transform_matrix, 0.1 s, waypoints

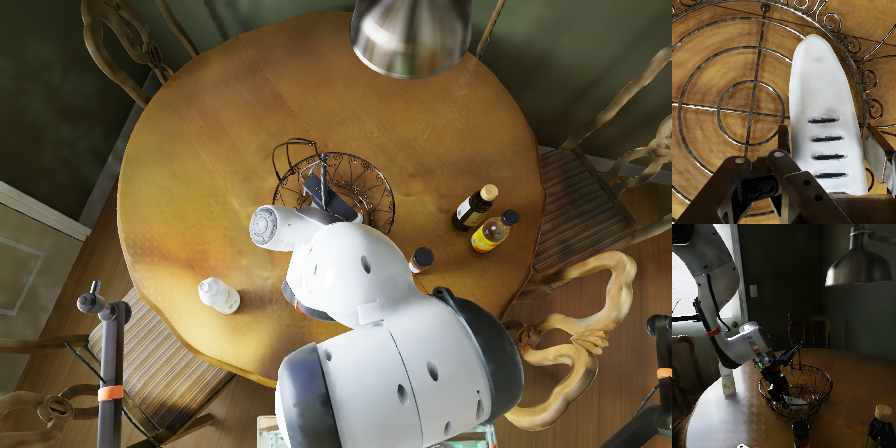R 527 77 47, 23 -42 -88, -74 -66 12, 54. Camera 220 91 1004, 33 0 -94, -2 -100 0
matrix: 0.630 -0.741 0.232 0.527 -0.622 -0.660 -0.421 0.077 0.465 0.121 -0.877 0.047; gripper: 0.054

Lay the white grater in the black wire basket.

matrix: 0.614 -0.748 0.252 0.547 -0.610 -0.652 -0.451 0.072 0.501 0.123 -0.857 0.053; gripper: 0.015
